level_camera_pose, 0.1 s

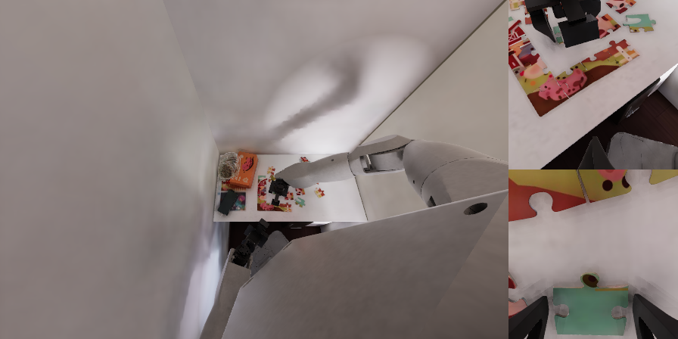R 142 968 311, 2 100 0, -95 2 30, 59. L 44 846 104, 47 63 62, 79 1 -61, 0. Base. Head -38 65. Camera 983, 0 90 44, 100 0 0
R535742328502600500405502530059 L511712276547563562579501439000 B500500500 E500500

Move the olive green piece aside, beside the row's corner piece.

R535740326501600499404501529065
